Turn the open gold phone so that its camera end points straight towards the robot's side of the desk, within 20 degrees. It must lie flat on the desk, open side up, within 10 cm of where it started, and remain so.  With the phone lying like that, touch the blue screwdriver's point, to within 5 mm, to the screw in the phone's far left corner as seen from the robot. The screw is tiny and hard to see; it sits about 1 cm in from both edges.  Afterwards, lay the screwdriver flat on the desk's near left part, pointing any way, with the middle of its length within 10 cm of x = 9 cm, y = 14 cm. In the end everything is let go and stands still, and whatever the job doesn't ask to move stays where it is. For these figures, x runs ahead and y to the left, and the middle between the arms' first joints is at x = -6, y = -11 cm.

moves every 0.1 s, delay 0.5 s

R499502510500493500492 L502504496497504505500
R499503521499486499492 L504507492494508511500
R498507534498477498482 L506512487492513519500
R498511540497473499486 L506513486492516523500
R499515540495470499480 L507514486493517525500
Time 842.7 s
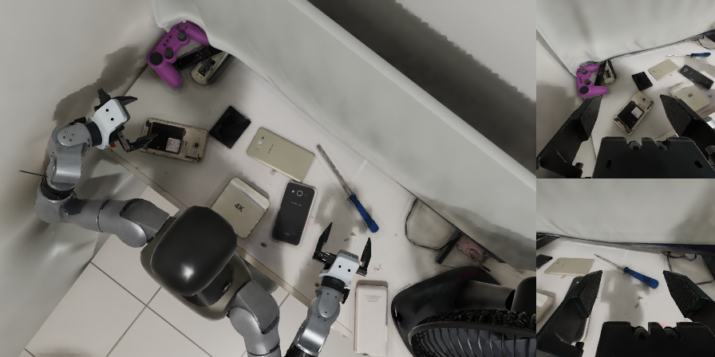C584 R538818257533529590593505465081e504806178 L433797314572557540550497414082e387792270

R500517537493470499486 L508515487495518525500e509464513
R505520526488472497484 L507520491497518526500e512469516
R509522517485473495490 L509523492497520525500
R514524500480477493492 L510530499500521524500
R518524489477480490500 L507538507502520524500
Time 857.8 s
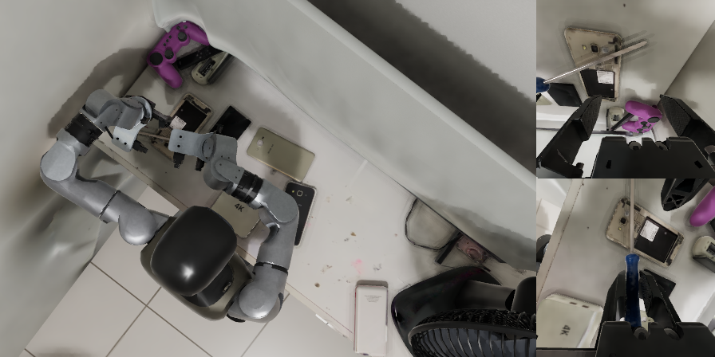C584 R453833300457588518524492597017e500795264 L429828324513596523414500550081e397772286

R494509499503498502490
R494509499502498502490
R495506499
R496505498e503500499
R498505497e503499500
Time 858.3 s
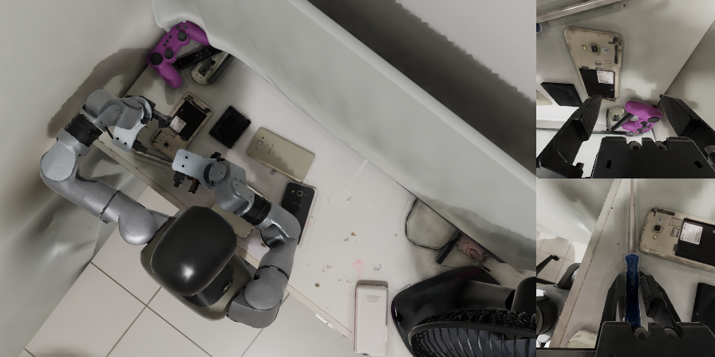C584 R447841291440578518533504594017e502812256 L429828324513596523414500550081e397772286

R498505496
R499505496498500499519
R499505496498500499519
R500504496498500499514
R499504493497499500500
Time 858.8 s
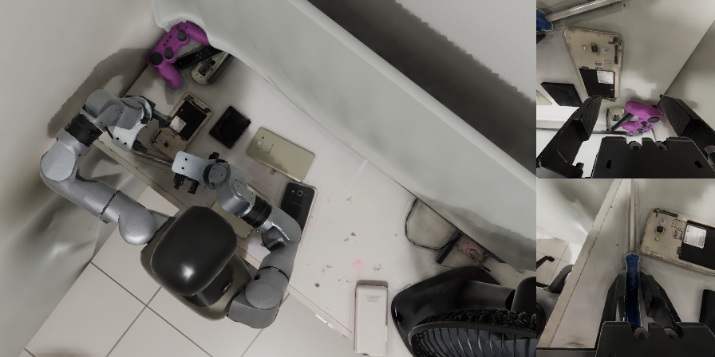C584 R446843292438575520531500595017e502814254 L429828324513596523414500550081e397772286

R500489492497499500500
R502474493497499500500
R505467494
R505464497
R504473495
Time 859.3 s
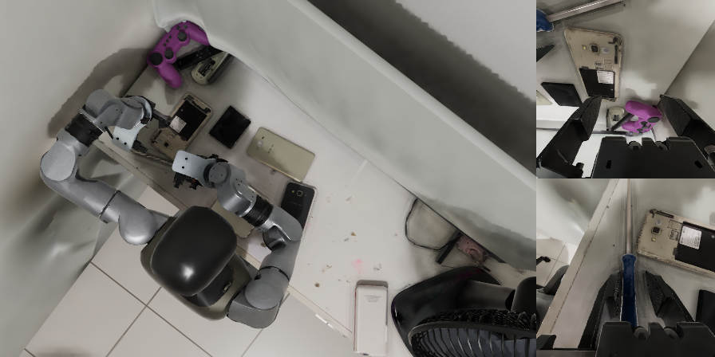C584 R446843293438575522532498595033e503813255 L429828324513596523414500550081e397772286

R503479497
R499486498
R497490499
R496493500
R496493500
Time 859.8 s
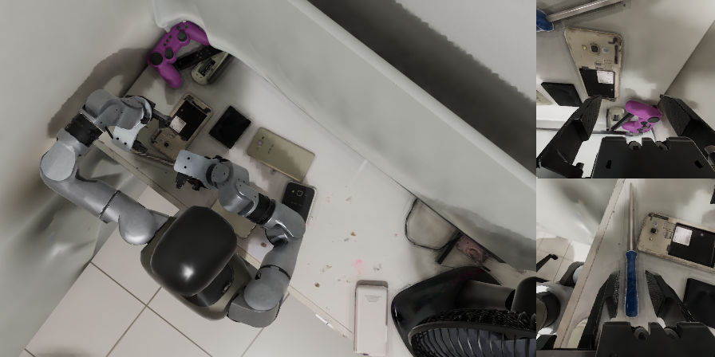C584 R450834290440578519532502595034e504809257 L429828324513596523414500550081e397772286

R496494500
R496494500
R497495501
R498496501
R498498500
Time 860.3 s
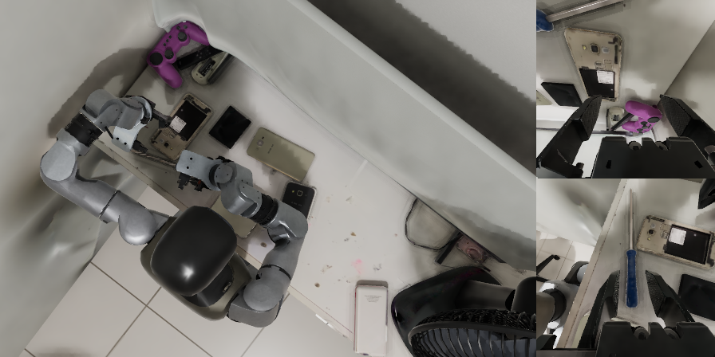C584 R450832290440578518532503595034e505808258 L429828324513596523414500550081e397772286

hold
hold
hold
hold
hold
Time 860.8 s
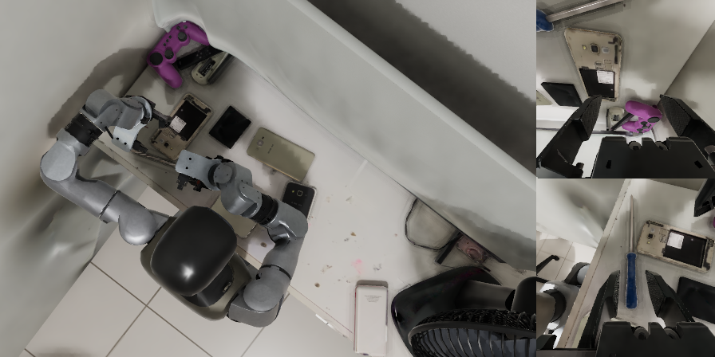C584 R450831290438576519531502595034e505807258 L429828324513596523414500550081e397772286

hold
hold
hold
hold
hold
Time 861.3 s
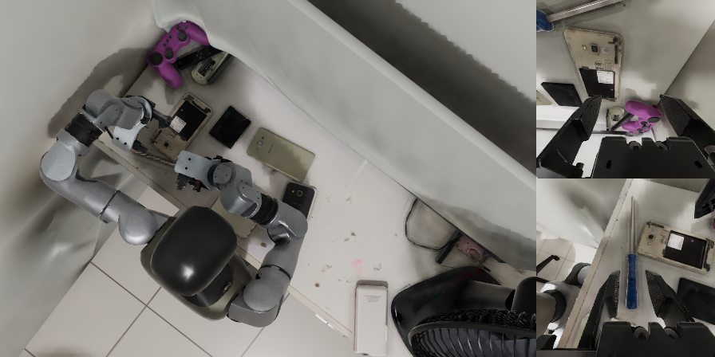C584 R449831290438576519531502595034e505807258 L429828324513596523414500550081e397772286

hold
hold
hold
hold
hold
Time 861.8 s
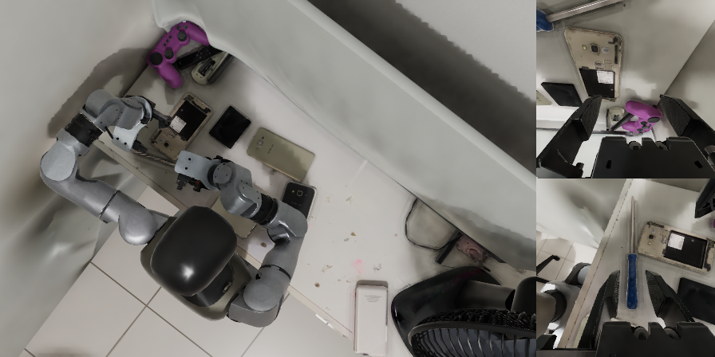C584 R449831290438576519531502595034e505808258 L429828324513596523414500550081e397772286

done
